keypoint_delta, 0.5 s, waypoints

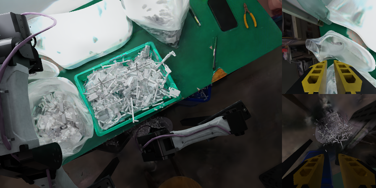R 97 1135 -58, -1 100 1, -98 -1 19, 34. L -403 578 190, -61 79 10, 78 56 28, 16. Camera 749, 0 99 17, 100 0 0

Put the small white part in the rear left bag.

done
